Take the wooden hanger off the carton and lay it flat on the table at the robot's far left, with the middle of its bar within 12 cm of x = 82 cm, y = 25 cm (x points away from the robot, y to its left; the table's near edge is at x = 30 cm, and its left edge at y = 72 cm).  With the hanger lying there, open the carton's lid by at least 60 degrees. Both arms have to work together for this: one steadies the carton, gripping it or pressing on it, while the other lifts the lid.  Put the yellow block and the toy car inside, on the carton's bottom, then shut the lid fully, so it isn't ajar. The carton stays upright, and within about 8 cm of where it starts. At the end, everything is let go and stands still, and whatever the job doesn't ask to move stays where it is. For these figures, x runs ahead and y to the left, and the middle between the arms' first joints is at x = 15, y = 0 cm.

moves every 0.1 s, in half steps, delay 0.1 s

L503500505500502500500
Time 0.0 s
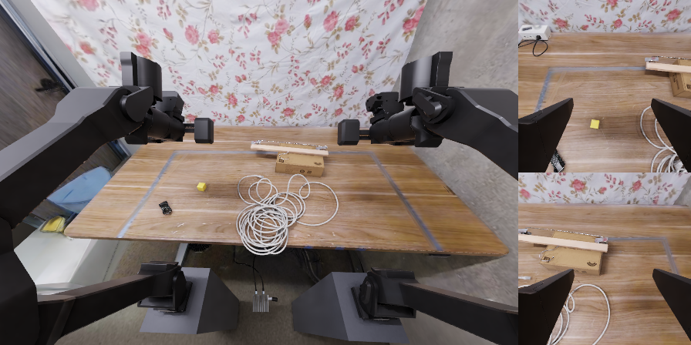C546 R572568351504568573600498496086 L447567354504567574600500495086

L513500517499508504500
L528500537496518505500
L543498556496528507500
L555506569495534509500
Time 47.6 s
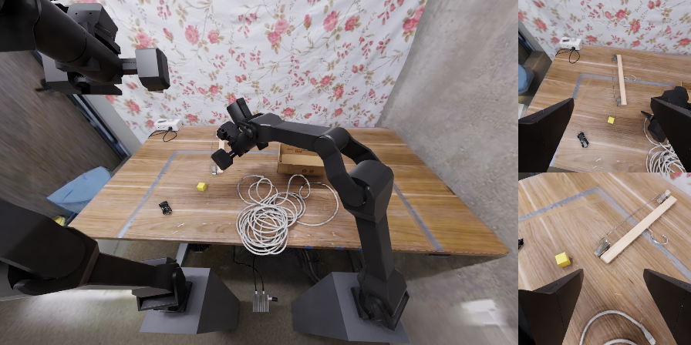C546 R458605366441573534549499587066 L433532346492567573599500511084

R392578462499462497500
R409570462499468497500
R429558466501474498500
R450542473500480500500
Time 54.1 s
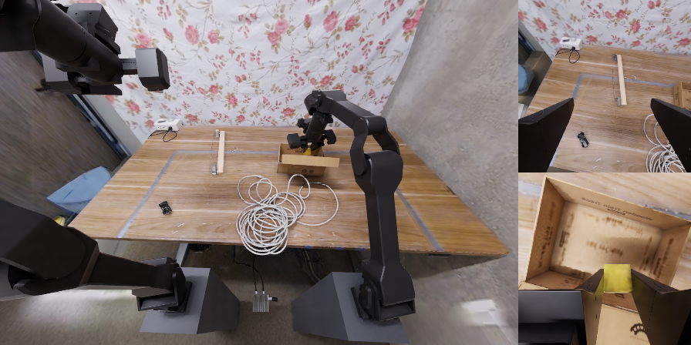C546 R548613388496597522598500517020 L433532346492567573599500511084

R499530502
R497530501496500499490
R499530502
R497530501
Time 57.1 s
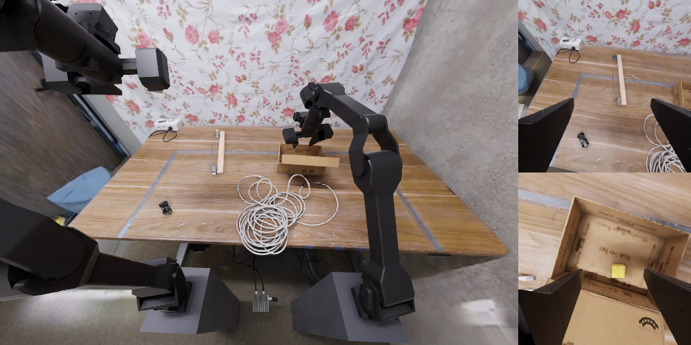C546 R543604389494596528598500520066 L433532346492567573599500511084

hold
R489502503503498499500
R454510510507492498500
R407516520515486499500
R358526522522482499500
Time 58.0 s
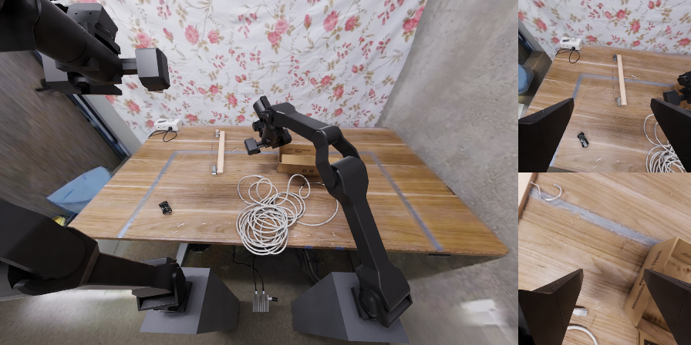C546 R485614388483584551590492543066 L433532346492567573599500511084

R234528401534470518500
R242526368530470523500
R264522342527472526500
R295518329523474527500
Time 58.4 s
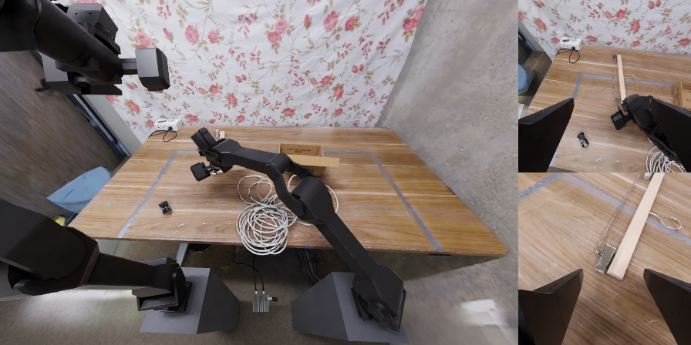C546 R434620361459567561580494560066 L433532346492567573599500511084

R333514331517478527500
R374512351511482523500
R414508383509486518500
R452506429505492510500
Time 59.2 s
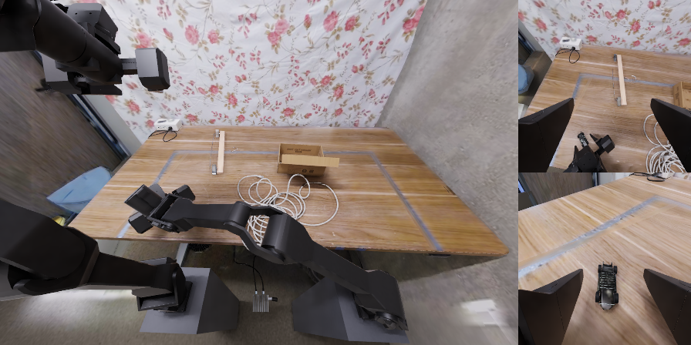C546 R410623332442555561572500569066 L433532346492567573599500511084

hold
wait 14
R497512501
R493520502
R489528501
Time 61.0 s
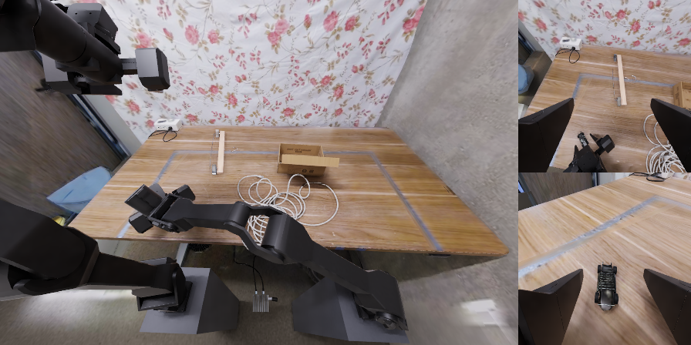C546 R409625332442555561572499569066 L433532346492567573599500511084

R489530501500498500500
R491530501
R491528501
R489526501
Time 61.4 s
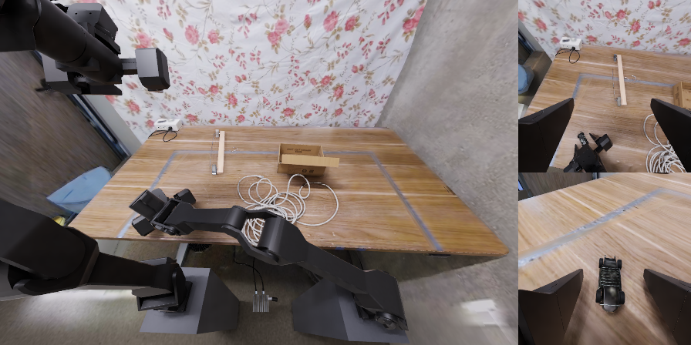C546 R407631333442555560572500570066 L433532346492567573599500511084

R492514499499498502460
R498506499500498500460
R501502498500498500460
R500500500500500500471
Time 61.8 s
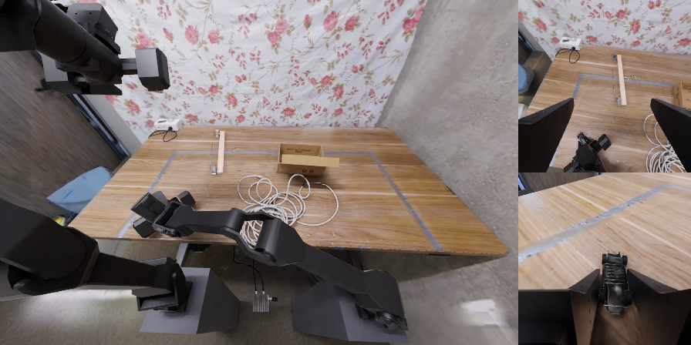C546 R407632332441554560571500570023 L433532346492567573599500511084

R500500500500500500477
R500500500500500500478
R500502500500500500478
R500502500500500500479
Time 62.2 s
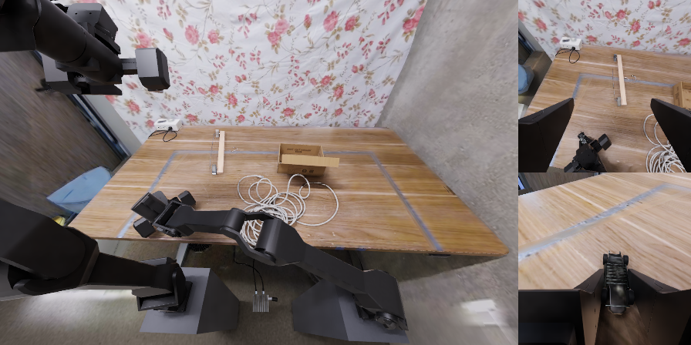C546 R407632332441555560571500570022 L433532346492567573599500511084

R501472498
R503440499
R511432516500502500490
R522440535499506502490
R518472529
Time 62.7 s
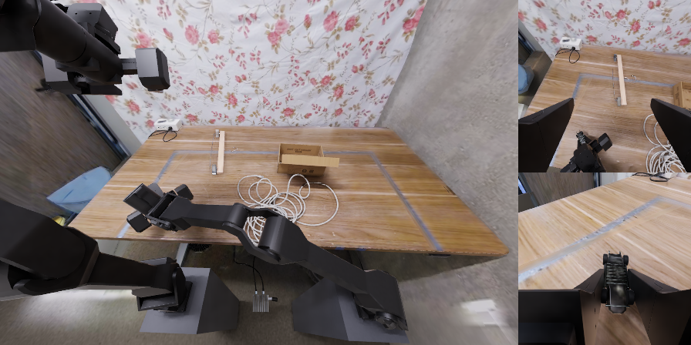C546 R409621336442554561572500569022 L433532346492567573599500511084

R505492510
R497502495
R497500495
hold
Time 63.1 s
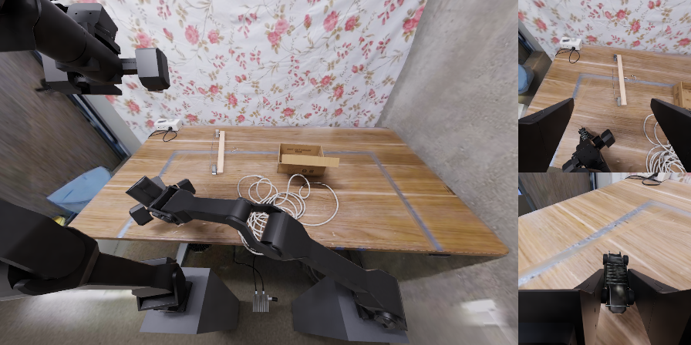C546 R409620337443555561573500568022 L433532346492567573599500511084

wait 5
R507500511501502498490
R530498548500504494490
R564494593498506487490
R603494635496508480490
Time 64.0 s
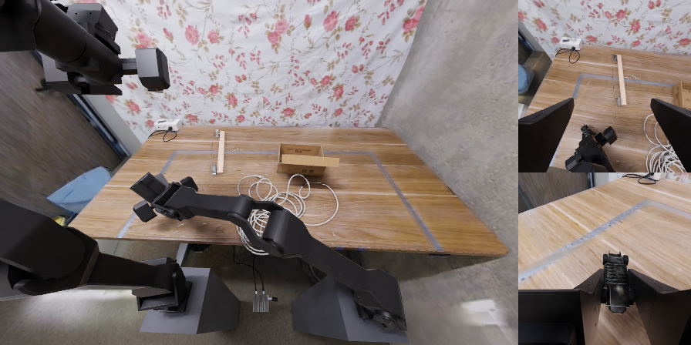C546 R415620345446557562574498567022 L433532346492567573599500511084

R637490659491510476490
R672488668487512475490
R702486666485512476490
R726482651482512479490
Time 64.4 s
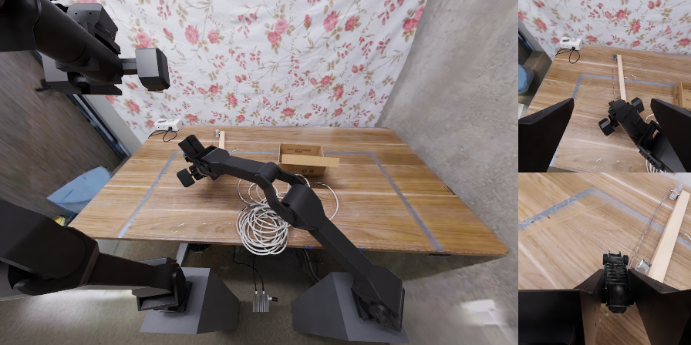C546 R448617378461570560579491561022 L433532346492567573599500511084

R743484627479512480490
R748482599478512484490
R738478570478512491490
R721478544478512495490
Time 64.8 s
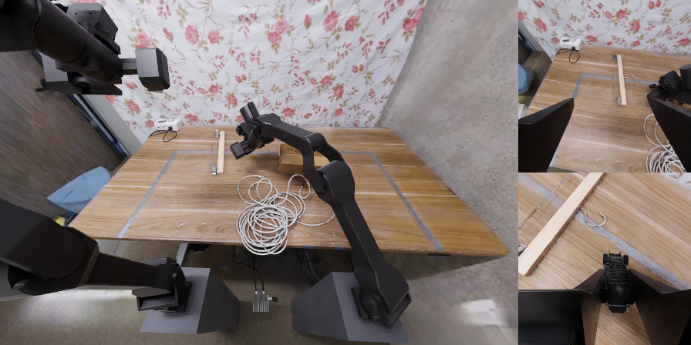C546 R497612399474582551584493554022 L433532346492567573599500511084

R695480520482510498490
R659480504485508499490
R615484496489506501490
R565488494493504502490
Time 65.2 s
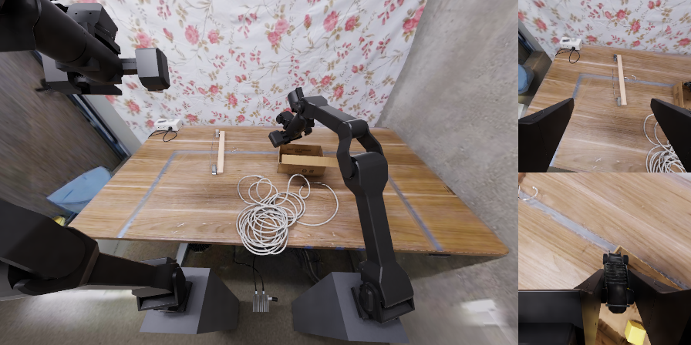C546 R532607402477587543587499549022 L433532346492567573599500511084

R524496497
R504502499
hold
hold
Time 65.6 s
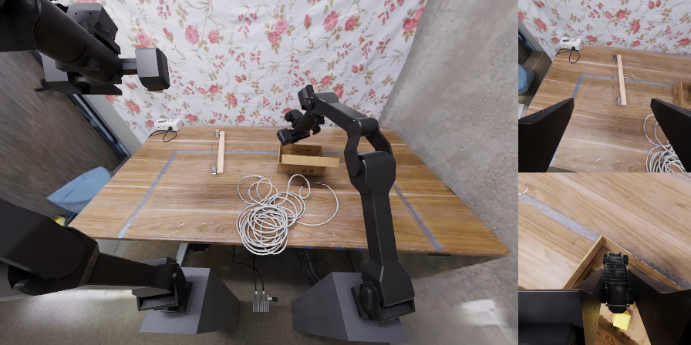C546 R534607401477588542588500548022 L433532346492567573599500511084

hold
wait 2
R498512499
R499524502498500499490
R499530502
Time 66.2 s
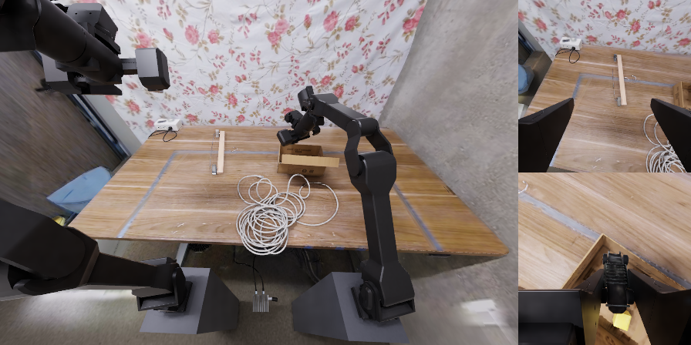C546 R533609401477588542587500548022 L433532346492567573599500511084

R499530502
R497532501498498499490
R497528501
R499526502499500497490
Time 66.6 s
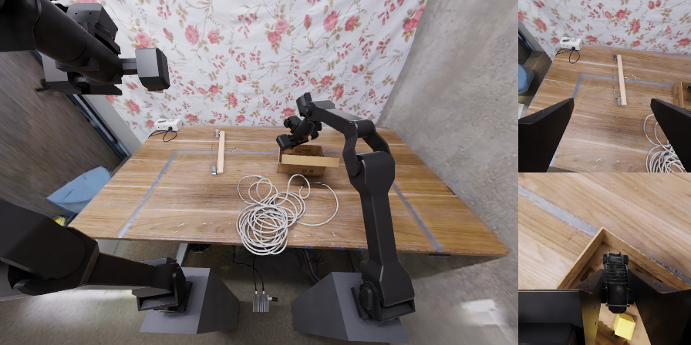C546 R533615401477588540587500549022 L433532346492567573599500511084

R497528501
R499528502498500499490
R499532502
R499532502496500499490
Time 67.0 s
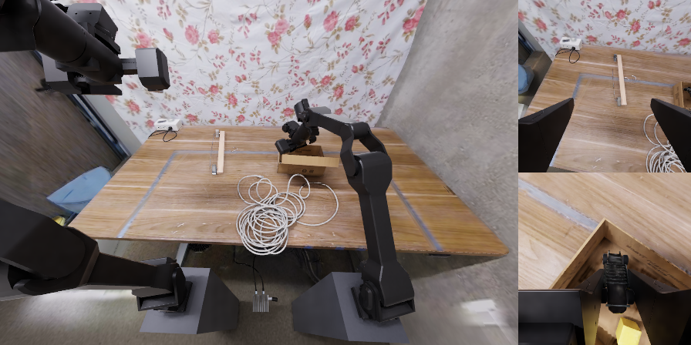C546 R533622401477589539587500549022 L433532346492567573599500511084

R497530501
R499530502
R501528503499500497490
R499518502499500497524
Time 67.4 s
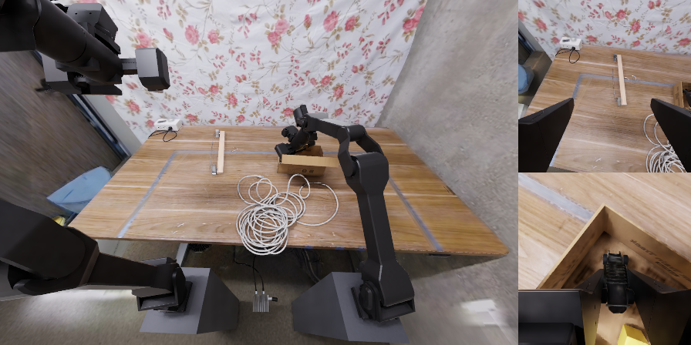C546 R533627401478590538587501549022 L433532346492567573599500511084

R499502502500500500524
R501498503500500500522
hold
hold
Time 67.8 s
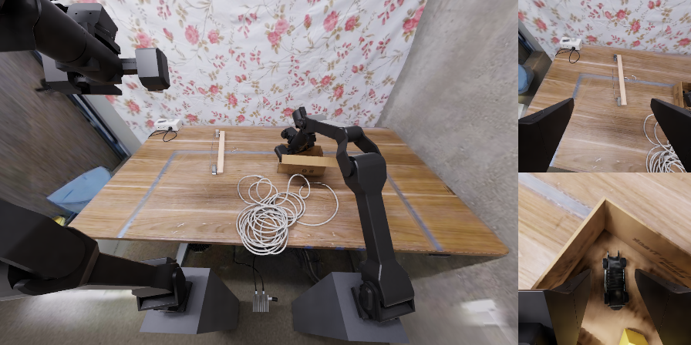C546 R533627402478590538587500550046 L433532346492567573599500511084

hold
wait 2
R501458498504502501500
R501418496505500504500
R499394497507500504460
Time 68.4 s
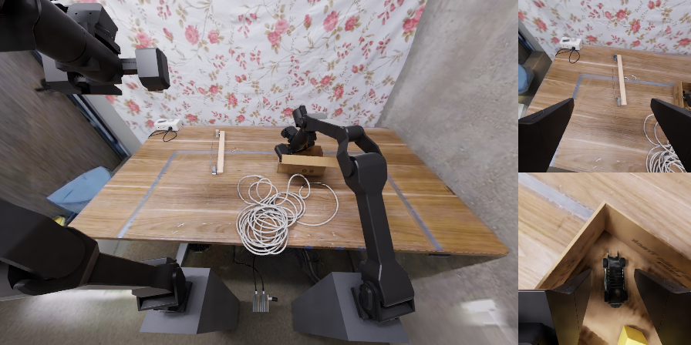C546 R533620401478589539587500550045 L433532346492567573599500511084

R501394498507500504460
R499442497503500503470
R501480498502500501492
hold
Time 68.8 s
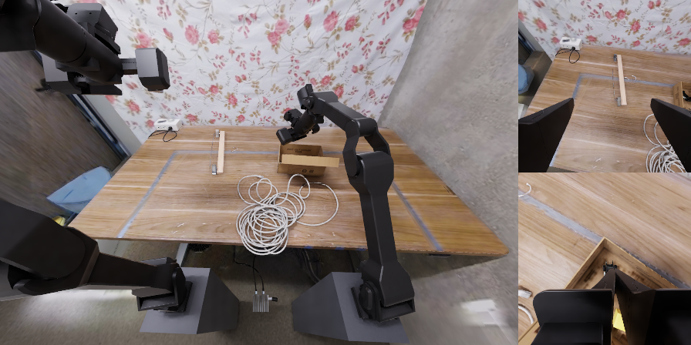C546 R533607402476588542587500550000 L433532346492567573599500511084

hold
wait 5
R498498499
R499492497502502501500
R498484493504504499500
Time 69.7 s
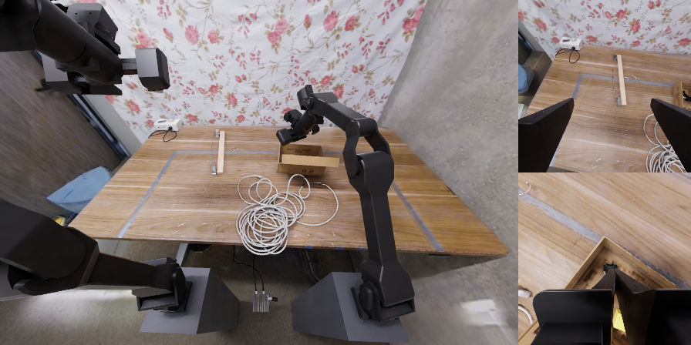C546 R533606401476587542587500550000 L433532346492567573599500511084

R496474488507504498500
R497468484511506499500
R496462480513508500500
R499458472515510501500
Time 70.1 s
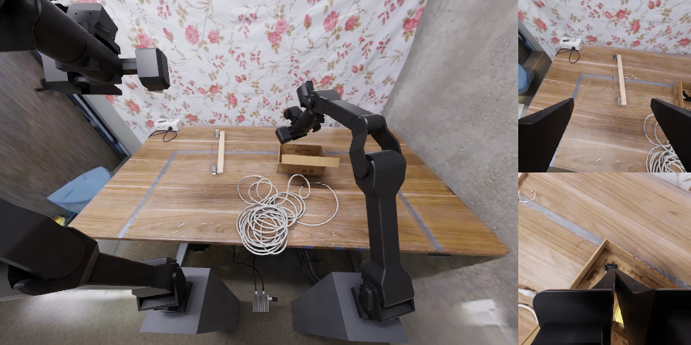C546 R532599398479584550589495545000 L433532346492567573599500511084

R499454466515510499500
R501452460517510499500
R502452454520512502500
R505454447522514503500
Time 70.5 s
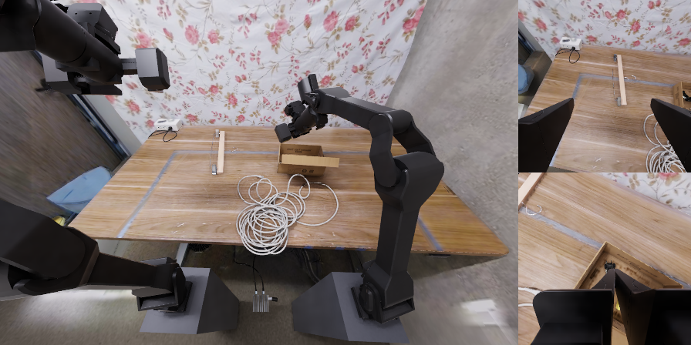C546 R532590391483578560592490539000 L433532346492567573599500511084

R509458442522514505500
R510462438522514505500
R514468433522514505500
R517476430523514508500
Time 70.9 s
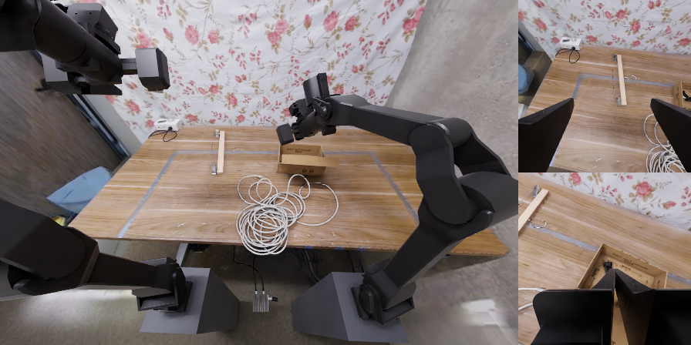C546 R534582377488565575596487527000 L433532346492567573599500511084

R519480428522514509500
R521488429522512509500
R523492432522512511500
R524500434520512511500
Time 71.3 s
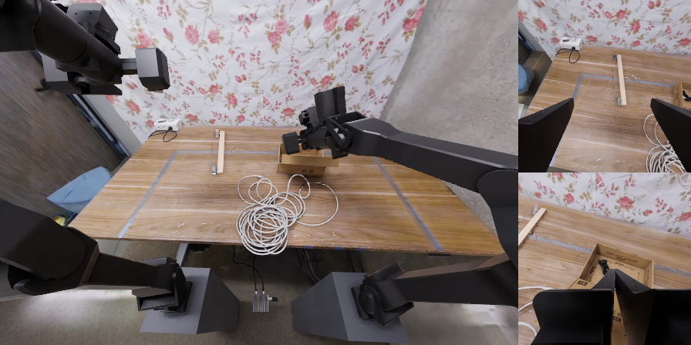C546 R538579365491554584598489518000 L433532346492567573599500511084

R525506439517512512500
R523510442517512512500
R521512448515510511500
R520512454514508509500
